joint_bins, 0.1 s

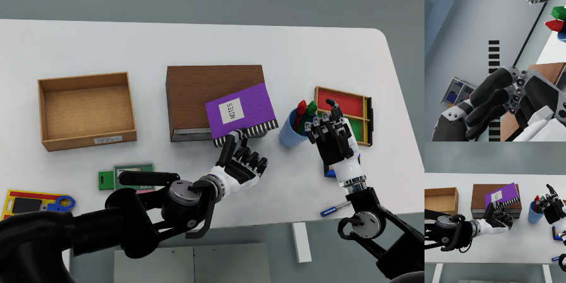R joints 16 -29 44 98 0 -10 30, 453 -159 274, 52 23 82, 85 -7 -51, 29, tips -45 122 184, -47 172 203, -49 123 148, -68 130 138, -87 137 128. L joints -58 25 -10 -104 -99 12 -28, 428 -1 186, 97 -23 6, -5 -46 -89, 12, tips 36 116 189, 39 167 199, 43 125 148, 65 130 140, 85 134 133. Camera 136 203 911, 34 -17 -92, -4 -99 17

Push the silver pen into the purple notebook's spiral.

128 130 127 127 127 127 129 93 128 128 128 128 128 128 128 128 128 128 128 128 128 128 128 128 128 128 128 128 128 128 0 128 128 128 128 128 128 128 128 128 128 128 128 128 128 128
